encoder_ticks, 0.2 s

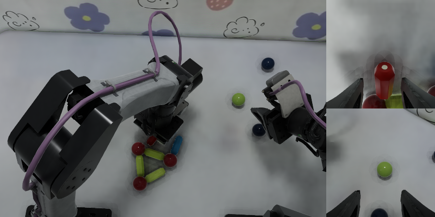R joints -17 64 32 -27 -35 -44, 272 -210 120, 57 43 -70, 60 -80 0, 43. L joints -40 116 72 -61 1 -5, 220 42 21, -21 15 -96, -56 -83 0, 40. Camera 48 1 721, 33 3 -94, 4 -100 -2
1858,2781,2416,1742,1650,1546,43,1596,3364,2864,1350,2062,1989,40

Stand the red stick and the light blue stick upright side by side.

1858,2781,2416,1742,1650,1546,44,1597,3375,2861,1364,2062,1989,40
